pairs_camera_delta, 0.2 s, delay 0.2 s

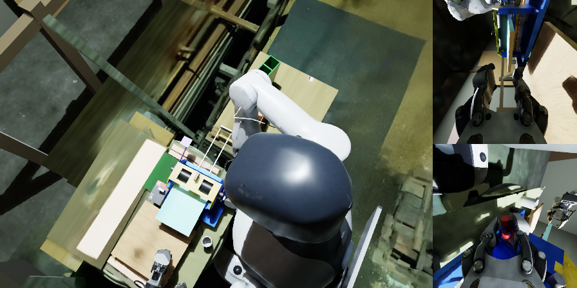R 66 259 1252, -21 90 38, -30 31 -90, 25. L -190 412 1103, 33 -90 28, 0 30 95, 34. Camera 1337, 0 -31 -95

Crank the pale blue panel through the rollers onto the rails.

R: position x=-2 y=+5 z=-3 rotation rx=-0.4 ry=-0.3 rz=+0.0 grip=-2 | L: position x=+0 y=+0 z=+0 rotation rx=+0.0 ry=-0.1 rz=+0.0 grip=+2
